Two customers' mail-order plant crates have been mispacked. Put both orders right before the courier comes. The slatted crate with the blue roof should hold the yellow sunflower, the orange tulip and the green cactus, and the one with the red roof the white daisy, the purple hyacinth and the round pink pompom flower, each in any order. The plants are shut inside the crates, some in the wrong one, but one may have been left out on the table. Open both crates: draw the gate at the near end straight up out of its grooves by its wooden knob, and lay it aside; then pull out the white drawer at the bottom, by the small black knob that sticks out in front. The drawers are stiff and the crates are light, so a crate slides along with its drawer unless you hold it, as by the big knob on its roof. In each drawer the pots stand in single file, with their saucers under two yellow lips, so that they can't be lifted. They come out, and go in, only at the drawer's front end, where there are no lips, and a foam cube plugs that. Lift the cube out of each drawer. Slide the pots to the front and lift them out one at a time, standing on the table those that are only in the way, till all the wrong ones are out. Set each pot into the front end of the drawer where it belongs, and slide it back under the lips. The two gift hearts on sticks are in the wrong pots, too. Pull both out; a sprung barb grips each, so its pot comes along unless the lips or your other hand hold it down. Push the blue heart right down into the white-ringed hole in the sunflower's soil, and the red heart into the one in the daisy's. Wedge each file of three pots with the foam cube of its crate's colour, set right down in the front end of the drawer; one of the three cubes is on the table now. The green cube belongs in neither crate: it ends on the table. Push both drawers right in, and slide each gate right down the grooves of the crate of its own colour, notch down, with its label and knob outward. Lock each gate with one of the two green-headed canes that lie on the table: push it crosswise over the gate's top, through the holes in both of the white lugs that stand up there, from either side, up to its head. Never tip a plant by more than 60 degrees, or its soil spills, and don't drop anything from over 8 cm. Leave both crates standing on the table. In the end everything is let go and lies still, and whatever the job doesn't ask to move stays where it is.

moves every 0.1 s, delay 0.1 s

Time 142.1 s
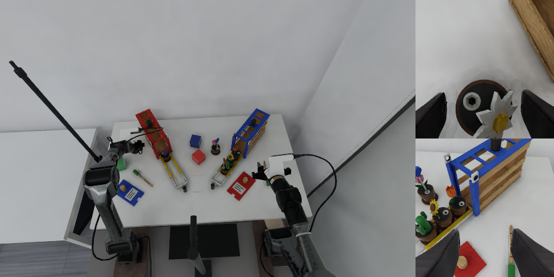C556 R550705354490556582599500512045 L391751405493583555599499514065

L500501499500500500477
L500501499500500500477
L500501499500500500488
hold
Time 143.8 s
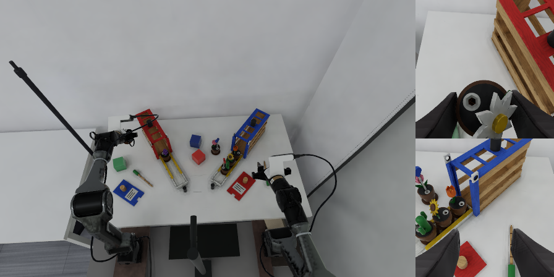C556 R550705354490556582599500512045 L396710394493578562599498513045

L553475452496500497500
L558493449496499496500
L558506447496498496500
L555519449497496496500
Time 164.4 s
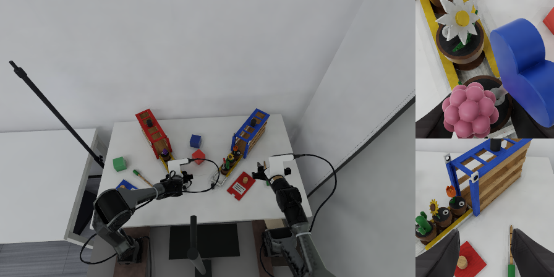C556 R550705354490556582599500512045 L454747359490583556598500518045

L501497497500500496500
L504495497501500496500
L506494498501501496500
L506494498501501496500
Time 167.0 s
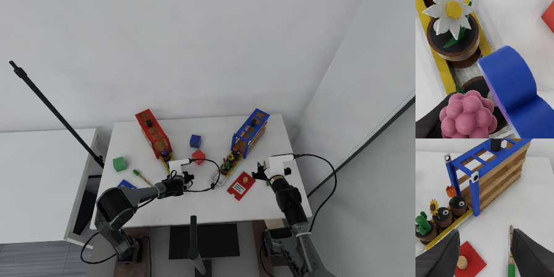C556 R550705354490556582599500512045 L455749360492584554598498517045

L484498523
L483498522
L485498519
L486498516
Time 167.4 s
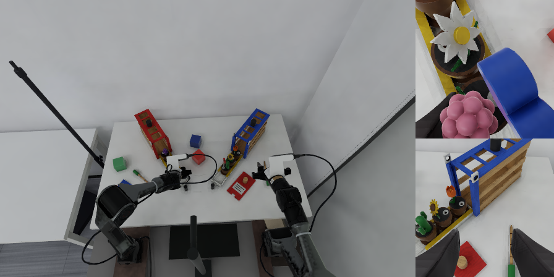C556 R550705354490556582599500512045 L452749366493584554599497516045

L490498510
L492498506
L493498504
L494498504
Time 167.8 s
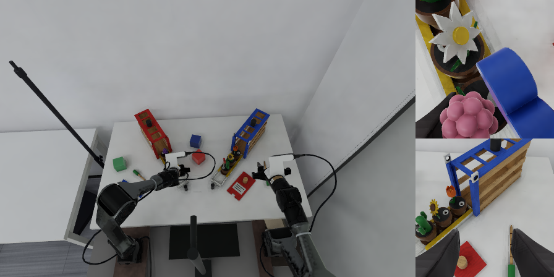C556 R550705354490556582599500512045 L450749368493584554599498516045

L494498504
L494498503
L495498502
L496498502
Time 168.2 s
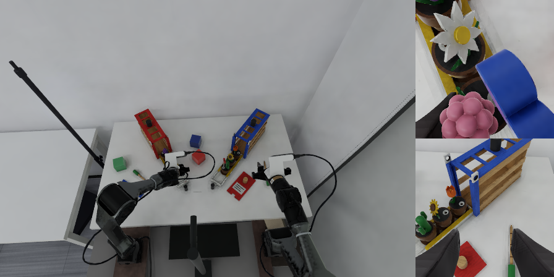C556 R550705354490556582599500512045 L449749369492584554599498517045

L497498501
L498498500
hold
hold
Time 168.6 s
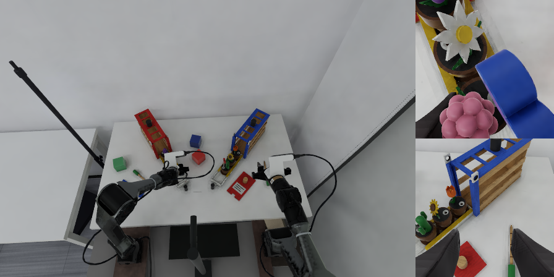C556 R550705354490556582599500512045 L449749369492584554599498517045

L499499500501500500521
L500499500501500500521
L500499500501500500512
hold
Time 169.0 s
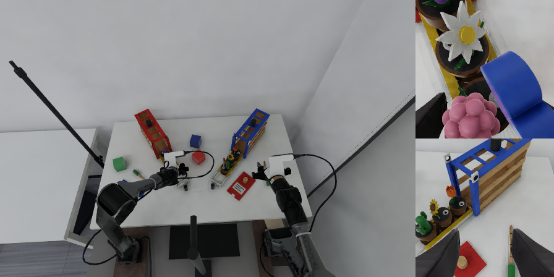C556 R550705354490556582599500512045 L448749369491584554598498518065

hold
hold
L502492493
L503484487
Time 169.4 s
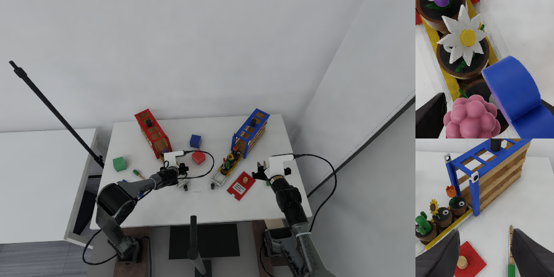C556 R550705354490556582599500512045 L448749370491583555598498518065

L505470478
L506462470
L497461463497509500500
L489463460497516500500
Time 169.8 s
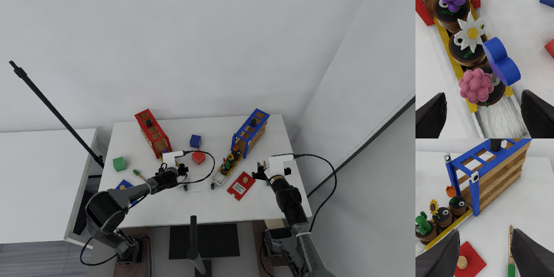C556 R550705354490556582599500512045 L449738363492582556598498518065

L497468482497522502500
L509471506498522503500
L527471536499518502500
L541467555500515499500
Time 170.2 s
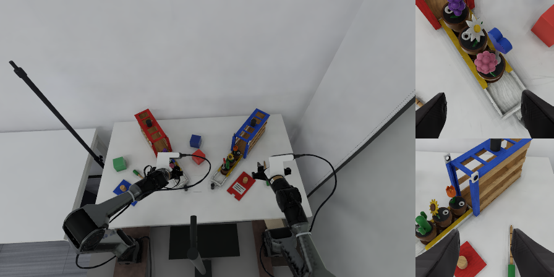C556 R550705354490556582599500512045 L447726358500584554600501498065

L547471565500513499500
L547474568500514498500
L542482564501513497500
L538488560502513496500
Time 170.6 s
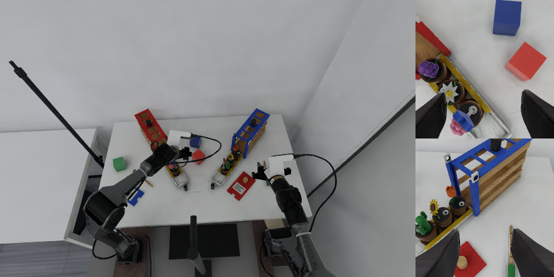C556 R550705354490556582599500512045 L458717379506585552599502485065

L532497549503510496500
L528503541503508495500
L523508534504506495500
L521510531505505494500
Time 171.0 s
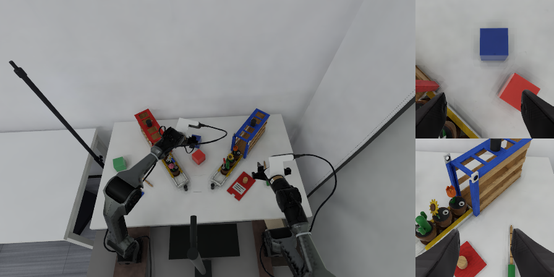C556 R550705354490556582599500512045 L464720393509587548597503476065

L519512529506503493500
L519512529507502492500
L519511527507502492500
L519511527507502492500
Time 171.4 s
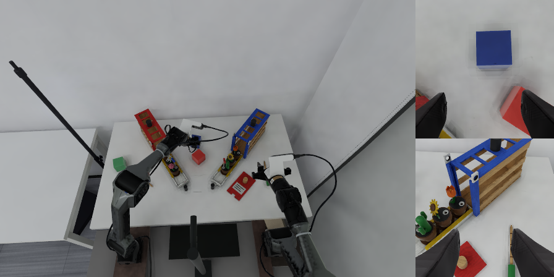C556 R550705354490556582599500512045 L466731399509588546596504474065

L518506524507501492500
L517502522508501492500
L516492518508501492500
L515484515508501492500
